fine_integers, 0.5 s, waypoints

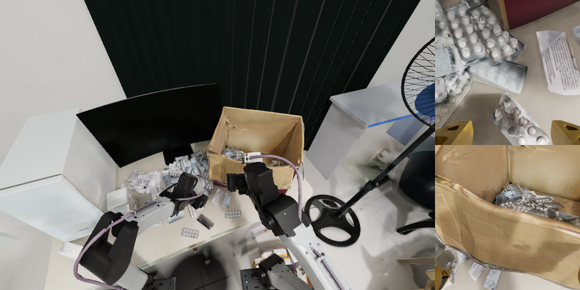R 270 -168 324, 85 4 -52, 4 -100 -2, 94. L 344 18 77, 51 -36 -78, -65 -75 -7, 51. Camera -94 -46 875, 68 -4 -73, -9 -100 -2
27021,-16757,32382,-27032,-284,-15225,9392,34376,1834,7725,26267,-10212,9583,5137

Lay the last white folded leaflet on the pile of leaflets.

27028,-16760,32401,-27016,-271,-15248,9400,31173,-3261,3705,25653,-7216,11601,5230
